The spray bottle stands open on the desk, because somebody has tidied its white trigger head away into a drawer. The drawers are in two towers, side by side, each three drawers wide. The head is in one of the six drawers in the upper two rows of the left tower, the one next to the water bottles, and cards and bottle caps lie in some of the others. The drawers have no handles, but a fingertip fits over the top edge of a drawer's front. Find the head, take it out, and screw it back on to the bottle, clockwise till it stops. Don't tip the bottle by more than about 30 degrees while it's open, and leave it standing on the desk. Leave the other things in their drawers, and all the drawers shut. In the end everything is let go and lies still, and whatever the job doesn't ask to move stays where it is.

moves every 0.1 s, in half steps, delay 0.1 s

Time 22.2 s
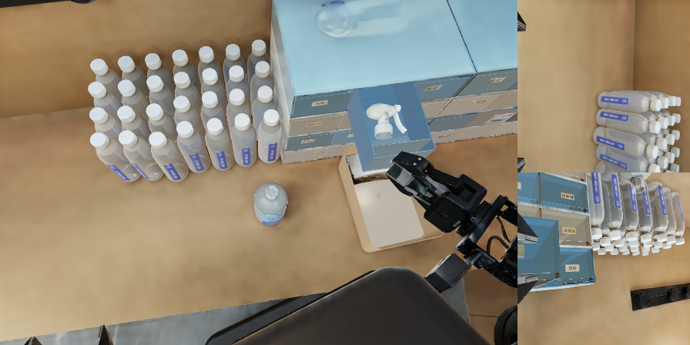C570 R557636304430516569497402520032e640590203 L423660242489557582599497515107e476629131

R508506486
R507506488
R507506488498500499500
R507506488
R507506490
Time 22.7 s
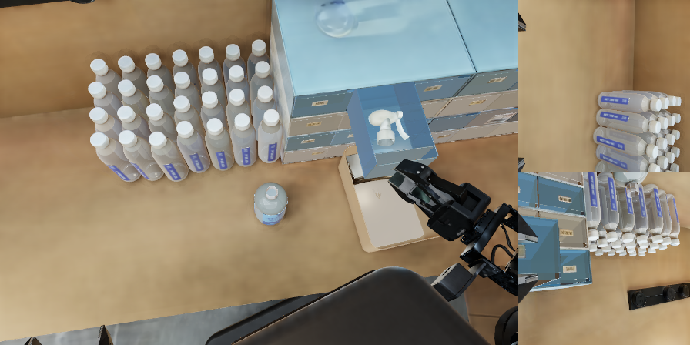C570 R557636301429515569498402520032e638589199 L423660242489557582599497515107e476629131

R507506490498500499500
R506506492e489502484
R506506492e488504482
R506506492
R506506492498500499500
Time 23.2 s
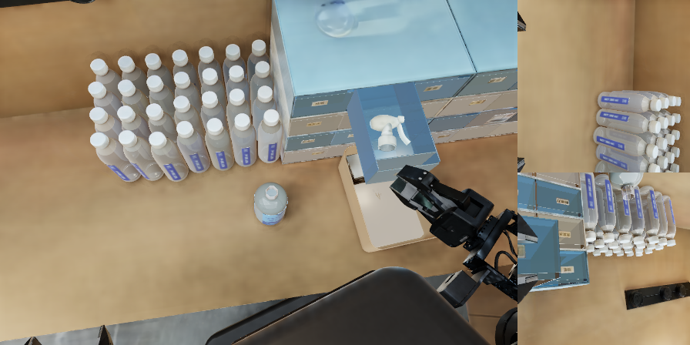C570 R558636298429515568498402520032e636588196 L423660242489557582599497515107e476629131

R506506492
R506506492
R506506492
R506506492499498497500
R507506490e487502484
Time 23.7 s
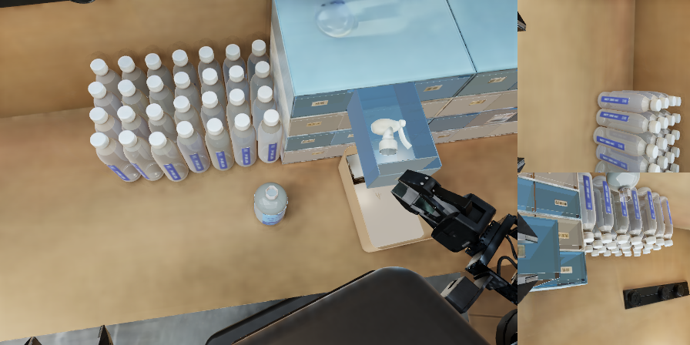C570 R558636296428515568498402520032e635587194 L423660242489557582599497515107e476629131

R507506494e489506484
R504506500
R504506502
R504506502
R504506502
R504506502
R504506500
R504504500
R504504500
R504504502
R504504502
R504504502
R504504502
R504492502498502499506
R504480502498502499506
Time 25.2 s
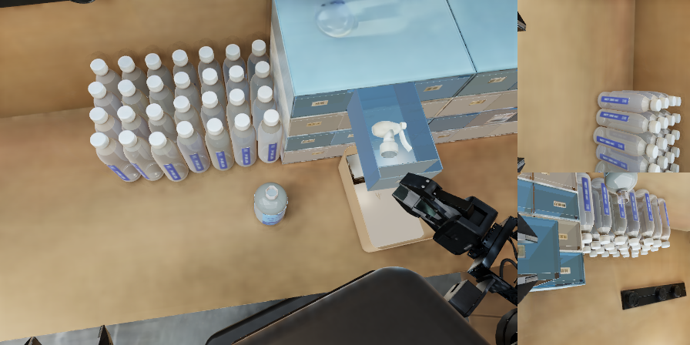C570 R558636295428516567497402520032e633587193 L423660242489557582599497515107e476629131

R500472500
R498480495502496501500
R498490490
R499494491501496503500
R499494491499496502500
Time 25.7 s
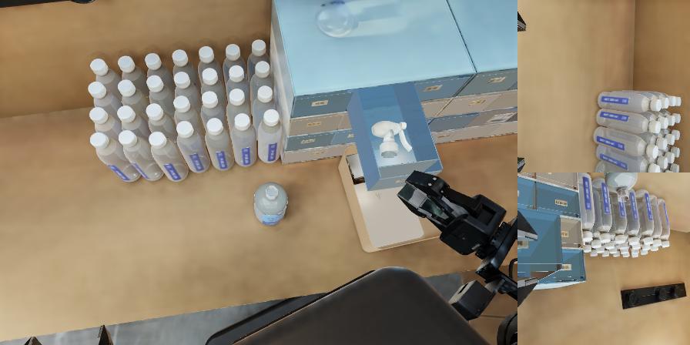C570 R559633294427517567496402521036e633584192 L423660242489557582599497515107e476629131

R499494491499496502500
R498494490501494503500
R499494491501494503500
R499494491
R499494491501496503500
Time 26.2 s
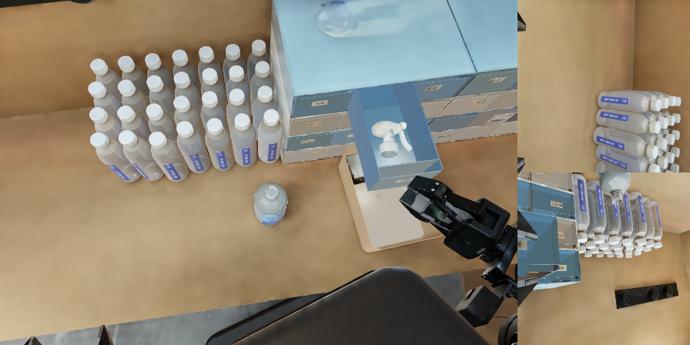C570 R560633292425517564496402521036e633582192 L423660242489557582599497515107e476629131

R499494493
R499496497
R496494498
R496494498
R496494498
R496494498
R498494499
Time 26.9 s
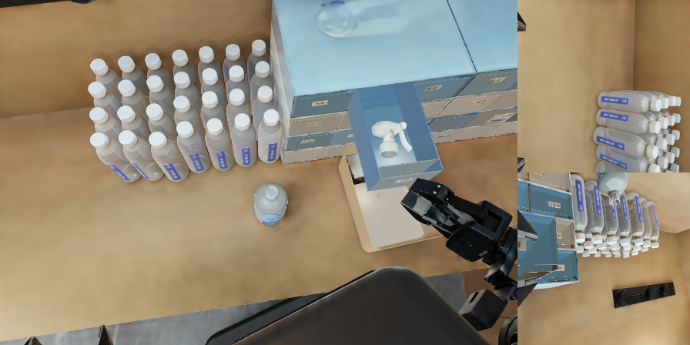C570 R560632291424516563496402521036e633581192 L423660242489557582599497515107e476629131

R498496499
hold
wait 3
R496494500504496500500e504504506
R482476501519486497500e510512513
R468454499537474494500e516526522
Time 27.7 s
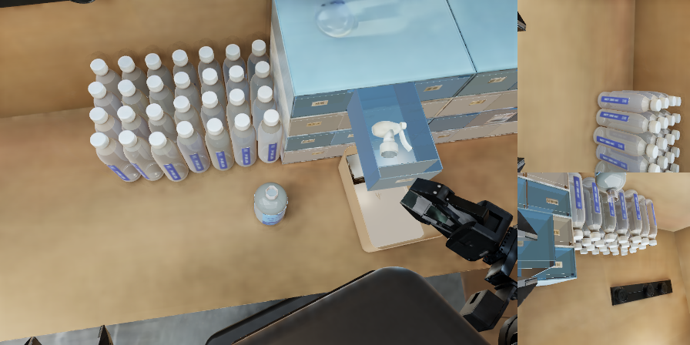C570 R559631291422514561496402517036e634582193 L423660242489557582599497515107e476629131

R455436494552462490500e521538531
R447428481565452487500e526548542
R447430471575444482500e528552551
R457442464581440478500e527554558
R471458461582440472500e525554563
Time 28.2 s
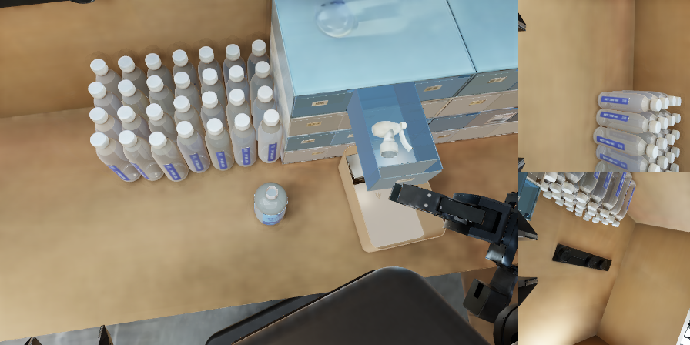C570 R547616285404500528489408462036e639591201 L423660242489557582599497515107e476629131

R487474468580444465500e522550566
R505488485578450462500e519542567
R519494502572456459500e516536568
R528494516565466461500e514530563
R533490530557476464500e509522554
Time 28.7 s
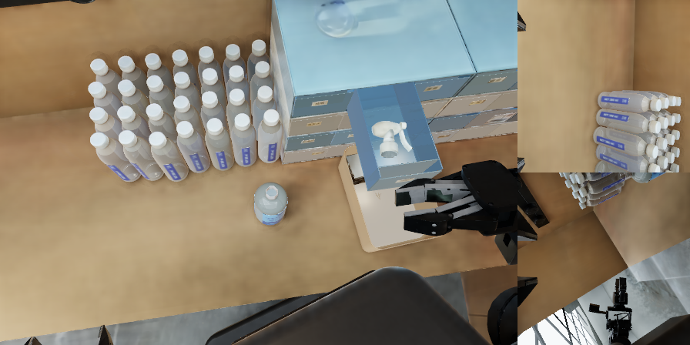C570 R548613279405528489497455411036e644601217 L423660242489557582599497515107e476629131

R531486533548486470500e505516544
R525484528536492478500e504512532
R516488518521496487500e502508520
R507492509509498495500e502502512
R500496504
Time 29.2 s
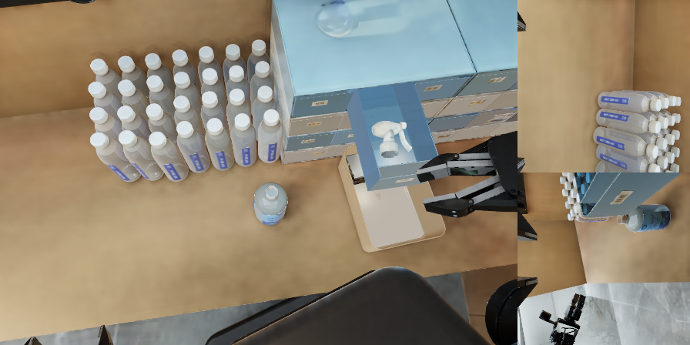C570 R555611285414550492500484401036e645604225 L423660242489557582599497515107e476629131

hold
hold
hold
R498496506504498502500e499502506
R491490511509492504500e502504520
R479484519515484506500e505504544
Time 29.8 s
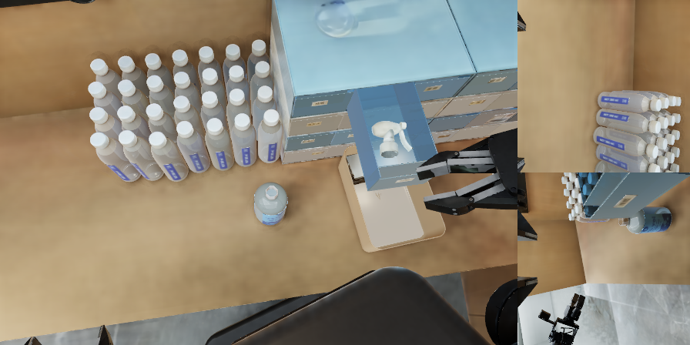C570 R554610286414550491502486401036e646604228 L423660242489557582599497515107e476629131

R467476527520476509500e507502569
R457472529524468510500e506498587
R450474531527462507500e502490601
R444480528533458505500e497480612
R441490525537452501500e489468617
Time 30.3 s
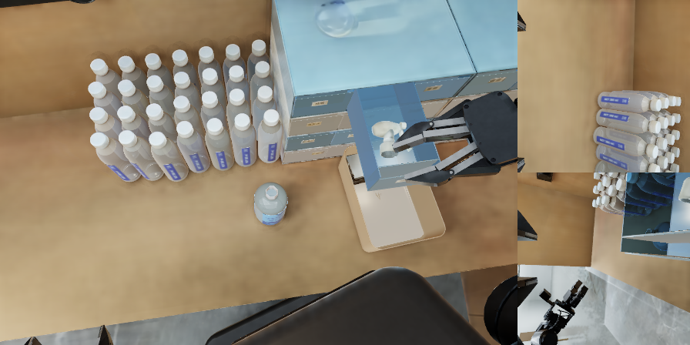C570 R544605293414547480527508404036e646603246 L423660242489557582599497515107e476629131

R445504522538450492500e482454618
R452518521539448486500e474438615
R463532519540448478500e468426604
R482546523541450472500e463414591
R501554529541450465500e461404575
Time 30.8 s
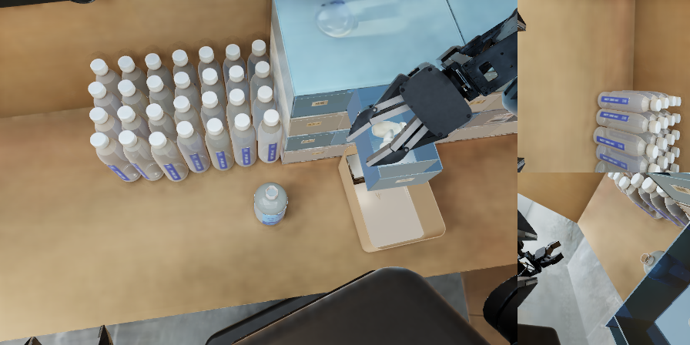C570 R533609299434566464568532434036e641589272 L423660242489557582599497515107e476629131

R524564536540454458500e459402561
R545564541537458455500e458400543
R572552555538460451500e460394526
R580532561535468454500e464402513
R581520555527476457500e468422504
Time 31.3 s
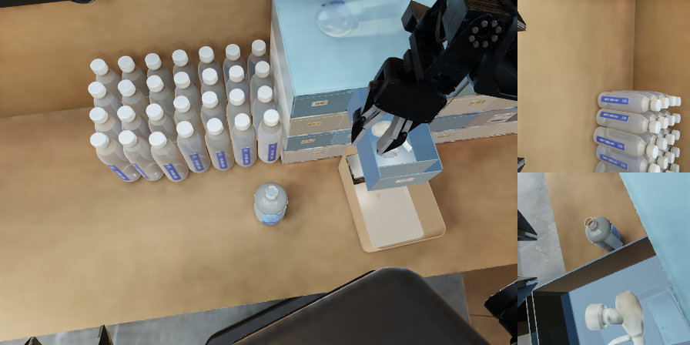C570 R543624309477593473596517476036e631566285 L423660242489557582599497515107e476629131

R576512546520482463500e475436498
R560504537516488472500e480454496
R538500523510494482500e489472495
R516498509503498493500e494488498
R506500502
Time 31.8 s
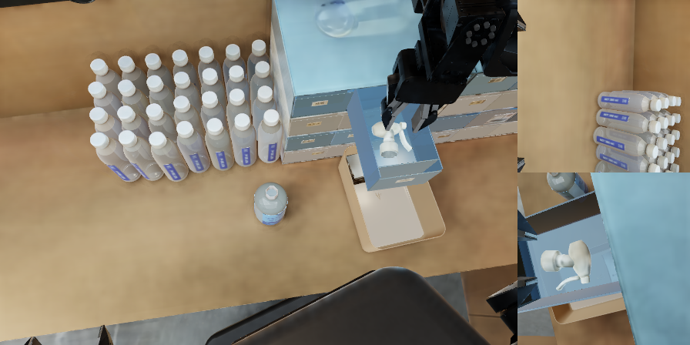C570 R558626317503599485599495489036e626554285 L423660242489557582599497515107e476629131

hold
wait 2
R501510498
R502522496
R499530491499502502500
R500534489499504502500e484468497
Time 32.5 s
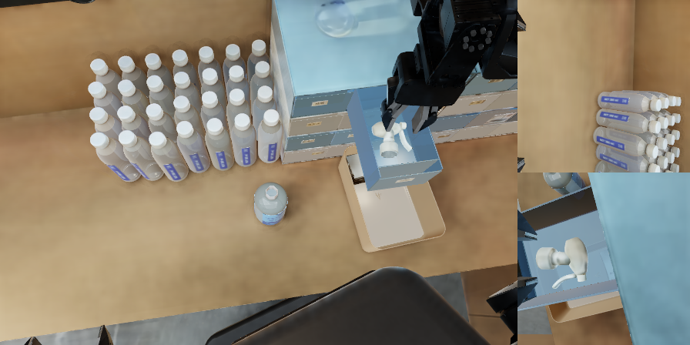C570 R558628317504599486599495489036e626553285 L423660242489557582599497515107e476629131

R499524491e476454496
R508516497
R502520496
R501526494
R499526491e487488505
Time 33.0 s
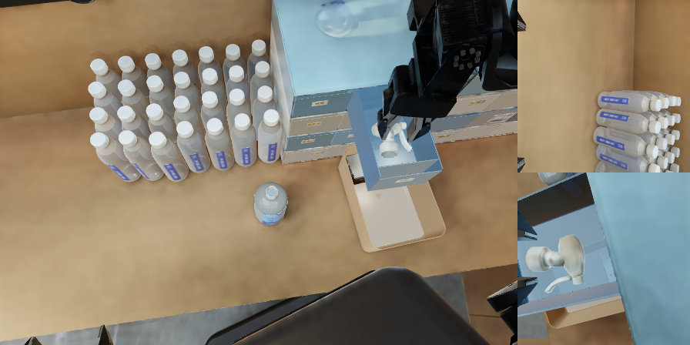C570 R558634316503599486599495487036e623549284 L423660242489557582599497515107e476629131

R499522491e485486504
R504518495
R502518494
R500518496
R500516496
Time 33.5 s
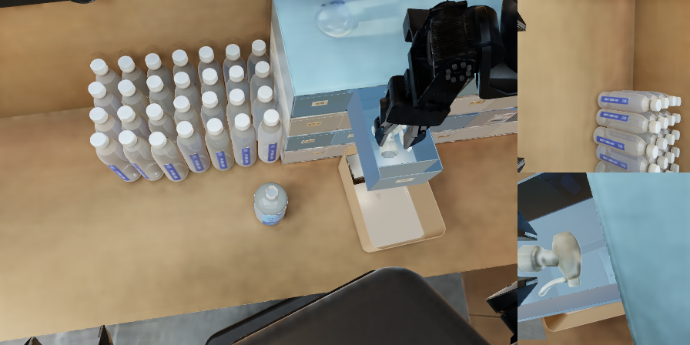C570 R558639316503599486599495487036e622548285 L423660242489557582599497515107e476629131

R500512496
R498512495e489490504
R498512495e488488503
R502512494
R502512496
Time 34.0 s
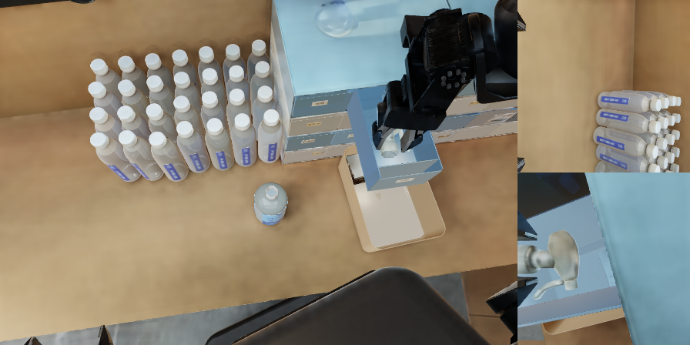C570 R558641315503599486599495487036e620547286 L423660242489557582599497515107e476629131

R500512496
R500512496
R500512496e488488503
R500512496e483486504
R502510496
